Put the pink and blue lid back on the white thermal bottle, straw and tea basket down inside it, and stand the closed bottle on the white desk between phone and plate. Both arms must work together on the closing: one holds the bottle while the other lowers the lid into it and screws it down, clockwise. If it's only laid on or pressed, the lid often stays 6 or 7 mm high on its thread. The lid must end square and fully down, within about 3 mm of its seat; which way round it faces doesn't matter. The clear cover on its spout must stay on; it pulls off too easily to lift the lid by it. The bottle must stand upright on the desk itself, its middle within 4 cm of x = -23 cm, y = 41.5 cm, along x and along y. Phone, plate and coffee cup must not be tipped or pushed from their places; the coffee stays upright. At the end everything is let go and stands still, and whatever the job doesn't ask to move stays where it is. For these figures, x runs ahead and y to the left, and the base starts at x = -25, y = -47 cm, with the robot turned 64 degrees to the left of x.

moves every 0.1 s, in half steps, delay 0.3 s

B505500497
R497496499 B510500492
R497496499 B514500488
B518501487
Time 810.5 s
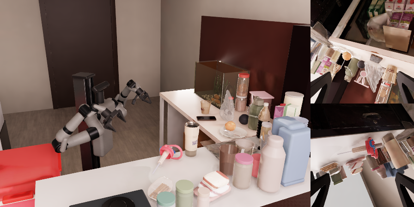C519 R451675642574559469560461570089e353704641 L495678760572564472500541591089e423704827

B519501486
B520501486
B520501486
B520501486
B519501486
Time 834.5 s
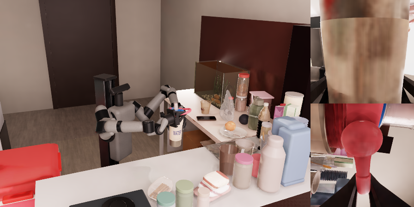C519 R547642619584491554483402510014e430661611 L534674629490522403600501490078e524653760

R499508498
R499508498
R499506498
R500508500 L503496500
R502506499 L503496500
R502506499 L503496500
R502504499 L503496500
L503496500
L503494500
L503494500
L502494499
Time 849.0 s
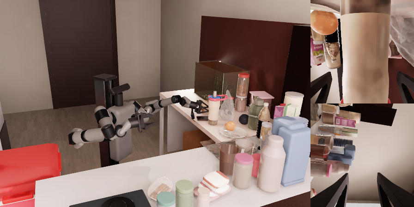C519 R504640598596493527489401512039e388678614 L604685745596521484517501599088e491704798

L488488504
L501514502
L500504503
L501504504
L500504503
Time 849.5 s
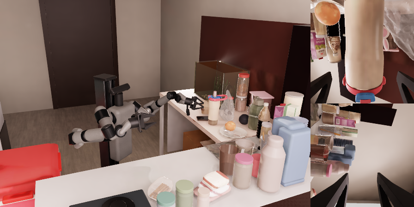C519 R504640598596493527489401512039e388678614 L596677746597520484516501599088e488707797

hold
hold
hold
hold
hold
hold
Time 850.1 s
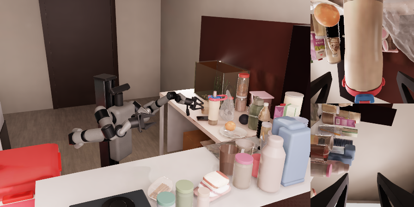C519 R504640598596493527489401512039e388678614 L596678747597520484516501599088e488708797

hold
hold
hold
hold
hold
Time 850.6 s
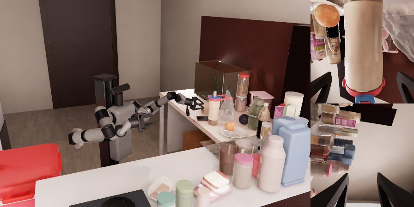C519 R504640598596493527489401512039e388678614 L596678747597520484516501599088e488708797

hold
hold
L500496500
hold
hold
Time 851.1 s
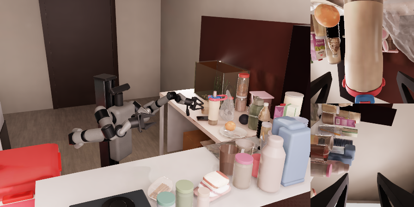C519 R504640598596493527489401512039e388678614 L596678747597520484516501599088e488708797

done
